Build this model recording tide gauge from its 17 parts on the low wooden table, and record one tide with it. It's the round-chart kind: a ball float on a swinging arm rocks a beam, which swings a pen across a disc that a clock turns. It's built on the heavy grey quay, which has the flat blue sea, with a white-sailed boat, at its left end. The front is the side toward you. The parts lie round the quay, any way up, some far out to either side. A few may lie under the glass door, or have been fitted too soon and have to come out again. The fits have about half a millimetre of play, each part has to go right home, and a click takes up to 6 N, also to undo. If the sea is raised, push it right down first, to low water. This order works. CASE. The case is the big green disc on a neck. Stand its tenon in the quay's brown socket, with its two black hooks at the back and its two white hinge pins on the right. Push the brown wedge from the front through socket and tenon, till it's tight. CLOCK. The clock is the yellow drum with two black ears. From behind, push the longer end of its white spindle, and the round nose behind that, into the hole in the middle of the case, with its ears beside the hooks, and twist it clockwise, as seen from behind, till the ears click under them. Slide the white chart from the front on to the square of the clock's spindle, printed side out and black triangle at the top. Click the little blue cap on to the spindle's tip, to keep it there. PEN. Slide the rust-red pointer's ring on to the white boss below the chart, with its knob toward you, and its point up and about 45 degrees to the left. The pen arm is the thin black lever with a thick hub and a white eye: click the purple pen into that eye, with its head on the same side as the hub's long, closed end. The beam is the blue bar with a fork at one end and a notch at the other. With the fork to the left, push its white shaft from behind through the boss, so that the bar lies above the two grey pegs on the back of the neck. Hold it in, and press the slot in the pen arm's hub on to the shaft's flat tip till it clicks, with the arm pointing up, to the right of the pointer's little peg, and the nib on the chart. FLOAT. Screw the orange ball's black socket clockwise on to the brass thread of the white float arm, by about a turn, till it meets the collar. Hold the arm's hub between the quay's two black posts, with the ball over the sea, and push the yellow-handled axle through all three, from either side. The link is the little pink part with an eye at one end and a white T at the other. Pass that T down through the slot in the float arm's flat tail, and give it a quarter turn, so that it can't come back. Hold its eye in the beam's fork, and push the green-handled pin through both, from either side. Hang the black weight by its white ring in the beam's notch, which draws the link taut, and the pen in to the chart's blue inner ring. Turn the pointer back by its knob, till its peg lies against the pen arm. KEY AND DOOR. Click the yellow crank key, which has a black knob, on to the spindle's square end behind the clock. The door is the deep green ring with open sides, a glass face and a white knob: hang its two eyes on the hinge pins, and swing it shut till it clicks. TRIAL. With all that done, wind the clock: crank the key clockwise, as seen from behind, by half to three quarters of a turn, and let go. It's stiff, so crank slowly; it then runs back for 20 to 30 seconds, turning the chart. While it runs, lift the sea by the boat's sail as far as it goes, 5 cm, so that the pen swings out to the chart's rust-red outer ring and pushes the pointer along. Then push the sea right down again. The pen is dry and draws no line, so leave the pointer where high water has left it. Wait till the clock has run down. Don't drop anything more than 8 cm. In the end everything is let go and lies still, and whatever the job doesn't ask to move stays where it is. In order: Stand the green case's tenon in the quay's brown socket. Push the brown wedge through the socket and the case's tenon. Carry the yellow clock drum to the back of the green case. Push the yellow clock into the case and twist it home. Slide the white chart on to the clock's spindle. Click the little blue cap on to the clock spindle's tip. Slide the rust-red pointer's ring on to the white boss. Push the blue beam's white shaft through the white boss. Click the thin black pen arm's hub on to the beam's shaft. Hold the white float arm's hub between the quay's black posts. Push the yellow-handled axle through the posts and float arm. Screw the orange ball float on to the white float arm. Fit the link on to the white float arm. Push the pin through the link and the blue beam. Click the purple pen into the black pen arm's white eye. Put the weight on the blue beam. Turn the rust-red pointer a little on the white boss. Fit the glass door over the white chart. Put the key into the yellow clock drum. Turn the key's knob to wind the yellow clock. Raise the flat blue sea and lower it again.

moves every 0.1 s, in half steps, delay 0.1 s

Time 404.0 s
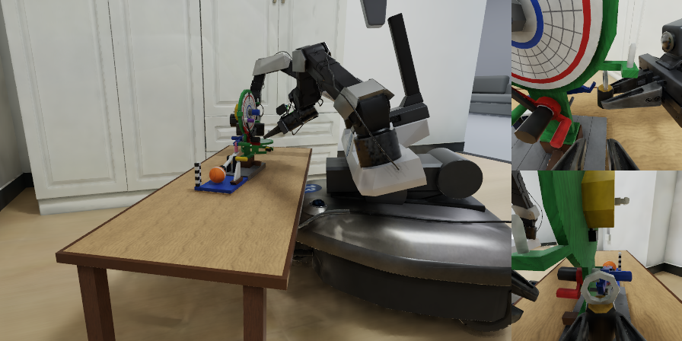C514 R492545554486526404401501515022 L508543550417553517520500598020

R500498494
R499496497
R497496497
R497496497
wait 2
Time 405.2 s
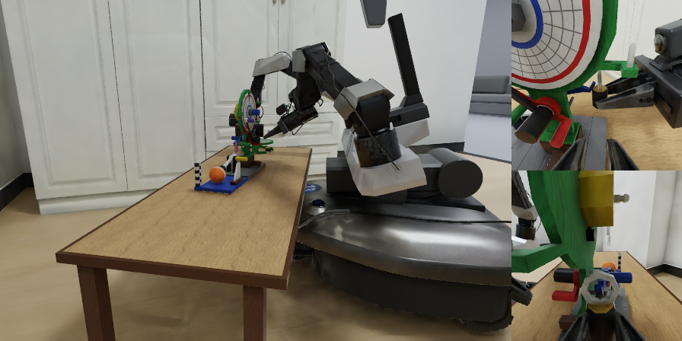C514 R491545553485525404401501515022 L508543550417553517520500598020

R500518478
R500518478
R503522488
R502524494
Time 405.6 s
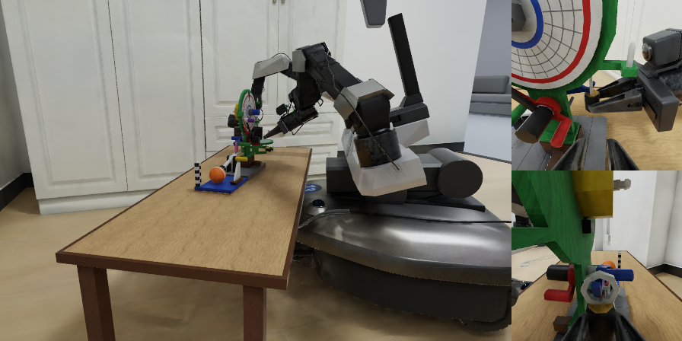C514 R490548550486525404401500515022 L508543550417553517520500598020

R503524497
R501522498
R498520499
R498520499
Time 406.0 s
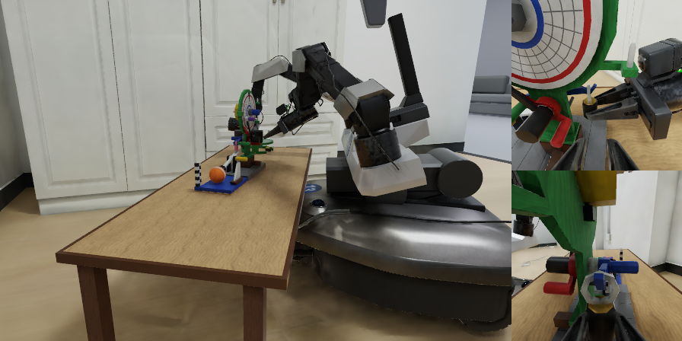C514 R491551549486525404401501514022 L508543550417553517520500598020

R498520499
R501518498
R501512498
R501508498
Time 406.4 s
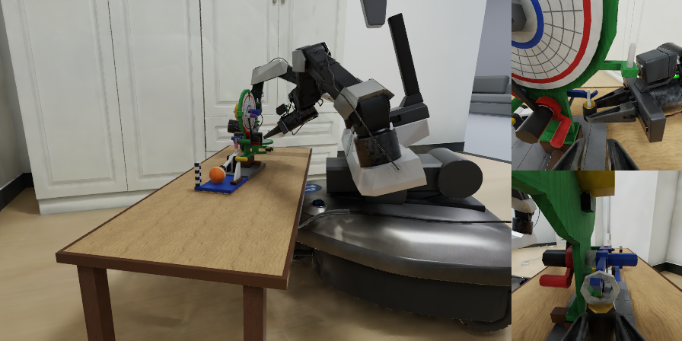C514 R490553549486525404401501515022 L508543550417553517520500598020

R501506498
R501506498
R503506499
R500504500
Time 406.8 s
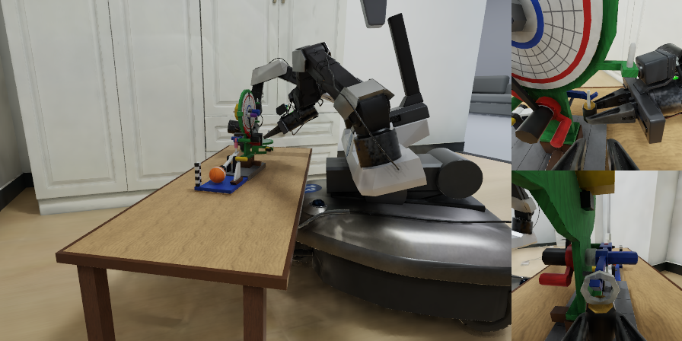C514 R490553549486525404401501515022 L508543550417553517520500598020

hold
hold
hold
hold
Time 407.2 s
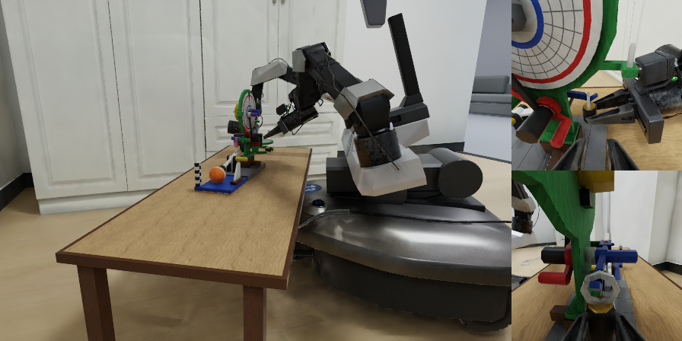C514 R490554549486525404401501515022 L508543550417553517520500598020

hold
R500500500502498501514 L493502497514492501492
R500500500501498503509 L484504491529482503492
R500500500500500500507 L479508487533478504490
L478508489533478504494
R503496520 L484508491528482505491
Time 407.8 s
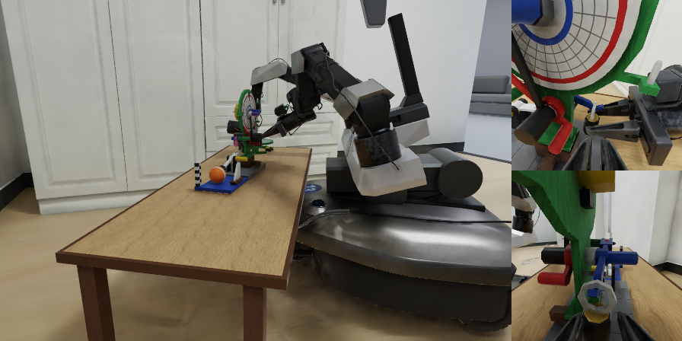C514 R490554549487525404401500514031 L505542550414548518509481598007

R506492535 L490510492518488503495
R501490541 L494510493514492501500
R497492540 L494506493512492503500
R498494532 L496506494508494501500
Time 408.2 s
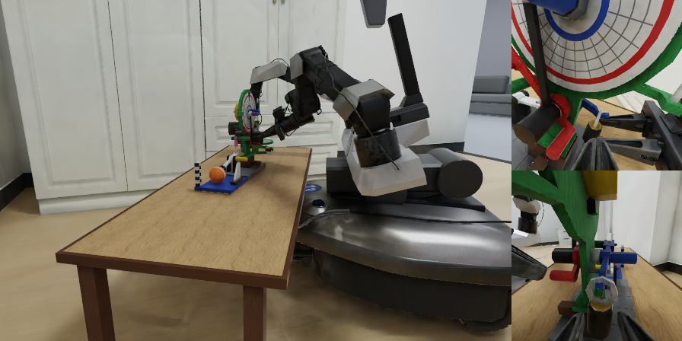C514 R492552553488525404401500513031 L502542549411543517502467594000

R498498521 L492508493514490501500
R500502511 L488508493520486504500
R500502504 L492508493512490503500
L497514490504496500500
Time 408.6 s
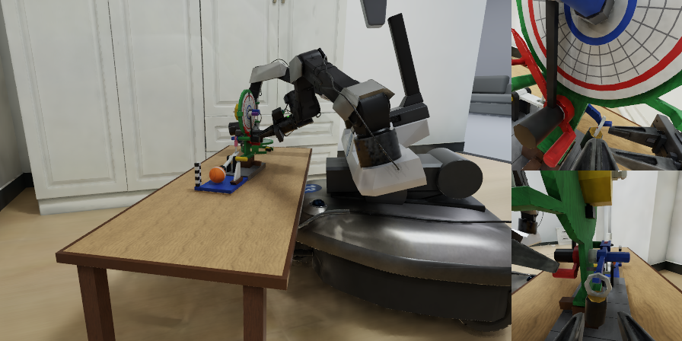C514 R492552556487525404401501513031 L500543548410540515496457590000

L496512488504498500500
L493512486506496500500
L495510491
L500508496
